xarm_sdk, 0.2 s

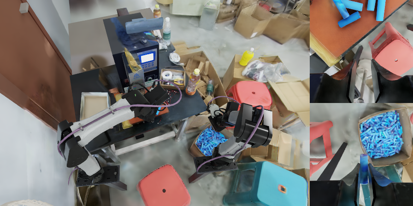R 219 -372 -49, 41 18 -89, 44 -90 2, 13. L 214 28 190, 47 -10 -88, -45 -88 -14, 26. Camera -150 12 887, 53 -4 -85, -10 -100 -2
right.set_servo_cartesian([218.9, -372.2, -48.7, 178.8, -26.7, 26.4])
right.set_gripper_position(128)
left.set_servo_cartesian([213.6, 28.2, 189.8, -170.9, -27.0, -30.9])
left.set_gripper_position(252)

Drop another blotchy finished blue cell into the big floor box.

right.set_servo_cartesian([235.6, -428.9, -64.1, 171.8, -25.6, 23.7])
right.set_gripper_position(0)
left.set_servo_cartesian([230.0, -1.5, 184.7, -169.5, -29.3, -32.9])
left.set_gripper_position(246)
